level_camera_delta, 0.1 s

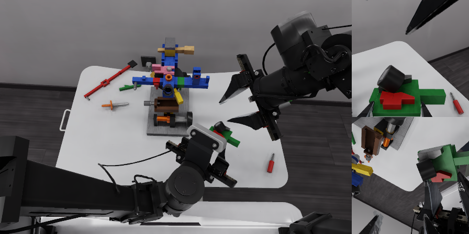R 123 413 246, -53 84 12, 37 35 -86, 39. L 109 497 211, 57 23 79, 82 -11 -56, 44. Camera 700, 3 88 48, 100 -3 0

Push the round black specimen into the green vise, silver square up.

R518507490486515510495 L492491512497487497456
